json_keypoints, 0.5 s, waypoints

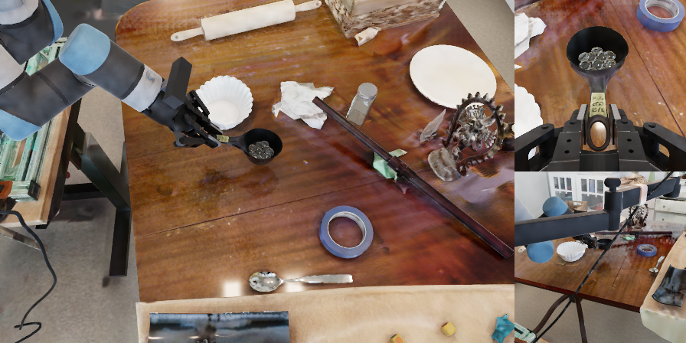R 513 -182 114, 64 -12 -76, -13 -99 6, 20. Camera 581 -595 738, 3 46 -89, 100 -6 0
{"arm": {"points": [436.8, -166.8, 204.8, 516.0, -162.2, 112.7, 510.9, -201.4, 114.9]}}

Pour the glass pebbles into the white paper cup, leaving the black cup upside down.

{"arm": {"points": [443.7, -151.3, 262.1, 493.4, -140.8, 152.9, 497.4, -160.4, 154.6]}}
